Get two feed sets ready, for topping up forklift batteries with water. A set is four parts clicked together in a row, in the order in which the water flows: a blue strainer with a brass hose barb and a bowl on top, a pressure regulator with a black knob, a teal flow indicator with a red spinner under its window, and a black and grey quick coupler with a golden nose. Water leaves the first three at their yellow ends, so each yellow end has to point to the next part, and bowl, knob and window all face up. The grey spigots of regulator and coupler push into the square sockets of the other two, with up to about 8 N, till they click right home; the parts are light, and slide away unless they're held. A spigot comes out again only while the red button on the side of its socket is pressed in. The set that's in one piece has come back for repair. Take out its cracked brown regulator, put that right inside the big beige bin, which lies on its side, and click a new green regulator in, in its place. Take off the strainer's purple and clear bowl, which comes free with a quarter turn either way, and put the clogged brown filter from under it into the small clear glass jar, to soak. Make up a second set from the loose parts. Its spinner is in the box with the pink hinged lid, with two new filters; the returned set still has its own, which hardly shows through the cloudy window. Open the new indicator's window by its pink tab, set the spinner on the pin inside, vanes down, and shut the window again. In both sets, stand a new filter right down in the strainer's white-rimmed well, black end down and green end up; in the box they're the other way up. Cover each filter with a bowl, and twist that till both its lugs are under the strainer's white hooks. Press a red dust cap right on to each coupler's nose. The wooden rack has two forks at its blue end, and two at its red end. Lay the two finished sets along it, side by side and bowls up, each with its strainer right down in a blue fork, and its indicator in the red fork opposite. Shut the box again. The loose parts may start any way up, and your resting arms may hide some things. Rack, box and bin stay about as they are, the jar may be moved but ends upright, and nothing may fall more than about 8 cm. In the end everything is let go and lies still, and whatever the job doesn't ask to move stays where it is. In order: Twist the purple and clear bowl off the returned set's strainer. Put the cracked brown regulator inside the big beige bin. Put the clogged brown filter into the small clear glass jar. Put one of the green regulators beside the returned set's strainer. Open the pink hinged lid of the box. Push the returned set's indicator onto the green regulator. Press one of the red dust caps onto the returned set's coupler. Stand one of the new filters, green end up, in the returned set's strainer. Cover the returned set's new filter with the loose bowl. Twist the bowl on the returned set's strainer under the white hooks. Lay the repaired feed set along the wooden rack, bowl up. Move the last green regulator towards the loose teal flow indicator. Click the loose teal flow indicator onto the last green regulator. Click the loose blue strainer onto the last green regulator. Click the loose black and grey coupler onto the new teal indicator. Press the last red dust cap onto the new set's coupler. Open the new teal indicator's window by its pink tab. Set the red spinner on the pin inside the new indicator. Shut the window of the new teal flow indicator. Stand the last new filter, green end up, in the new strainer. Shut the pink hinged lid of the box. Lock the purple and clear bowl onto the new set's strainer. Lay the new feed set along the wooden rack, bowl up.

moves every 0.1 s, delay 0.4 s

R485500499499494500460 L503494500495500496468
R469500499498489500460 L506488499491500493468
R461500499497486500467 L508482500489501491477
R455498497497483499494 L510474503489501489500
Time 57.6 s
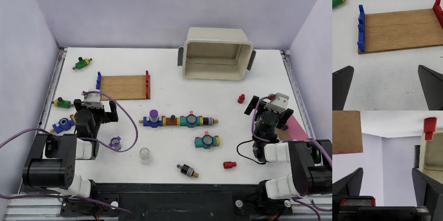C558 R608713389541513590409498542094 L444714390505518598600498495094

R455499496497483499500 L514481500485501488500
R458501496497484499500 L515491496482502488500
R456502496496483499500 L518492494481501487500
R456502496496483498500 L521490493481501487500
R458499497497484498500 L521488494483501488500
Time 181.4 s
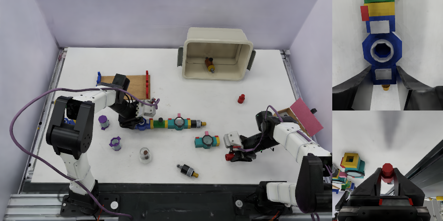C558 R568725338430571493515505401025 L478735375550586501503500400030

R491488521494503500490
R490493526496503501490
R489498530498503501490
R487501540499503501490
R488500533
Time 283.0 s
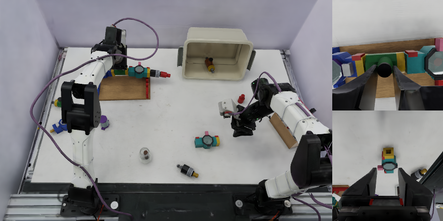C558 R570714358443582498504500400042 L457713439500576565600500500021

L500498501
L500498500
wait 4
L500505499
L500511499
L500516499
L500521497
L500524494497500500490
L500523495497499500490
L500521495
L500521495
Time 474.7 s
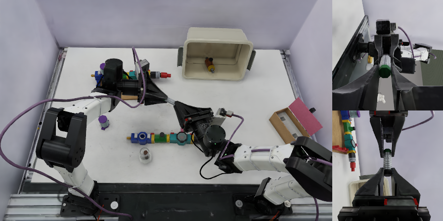C558 R517680369462499593513401504024 L509680376599512507512401503016

hold
R506501487
R513501474
R515503472
R524507484499504490500 L492501496505496506490
R528514499498508480500 L484502492509492511490
R534522507497509471500 L478503488513489516490
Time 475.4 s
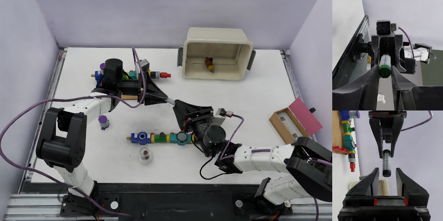C558 R516679367461498592514401503034 L509680376599512507512401503016

R537526510496509465500 L474500484517489519490
R539530514495509462500 L472504486518490521490
R536531514494507460500 L473513487516491523490
R535529513493505460500 L474521489515493525490
R534529512492504460500 L475522489514494526490
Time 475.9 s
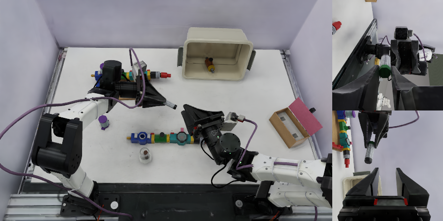C558 R524673360462496593508400499034 L506681374597521513521402498016

R535528510490503460500 L476521489515496527490
R535528509489502461500 L478520490515498527490
R537528509488501461500 L480519490515500528490
R539527508487500462500 L483519491514502528490
R540527507486499463500 L484517492514503528490
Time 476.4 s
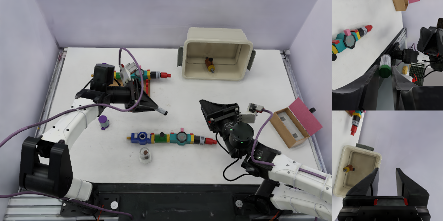C558 R539674366474508596472404500034 L498685370587541528547413484016

R540524506485498464500 L484514494515504527490
R541523506484497465500 L484511496515505527490
R541523506483497466500 L485510497515505527490
R542525506481495467500 L485510498515506527490
R542526506480494467500 L485508500515506527490
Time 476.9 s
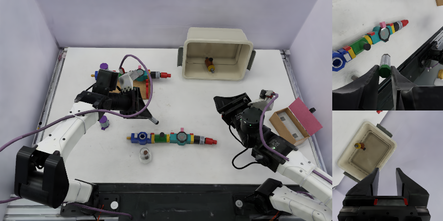C558 R553677371484524596439422509034 L493695366570563534571435475016

R543526505478493469500 L485507501514507527490
R544523505478492470500 L485508501513508527490
R544522504477491472500 L486508502512508527490
R545519504477490474500 L486509503511508527490
R532518500481491481500 L488506505508506520490
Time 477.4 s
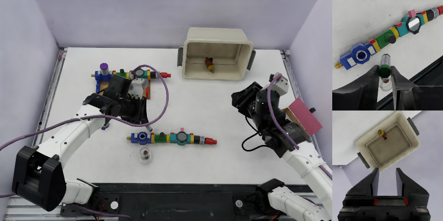C558 R569679376496540592415450518034 L491703363550578538585464462016

R532519500480491483500 L489511506507504514490
R534519500479490484500 L491516506506502509490
R530515501482492486500 L494516504504502506490
R536516503481492487500 L497510503503502504490
R537518501479490487500 L500500506504501502490
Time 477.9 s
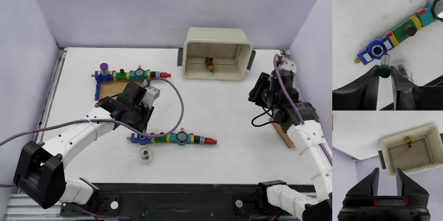C558 R586683381506557582404481520034 L489709361532586541586492450016

R534515502480491490500 L501496507505501501490
R538517502479490491500 L501496505504501501490
R537519500478489492500 L501496504503501501490
R536517499479489493500 L501497503
R539518500479489495500 L501497503
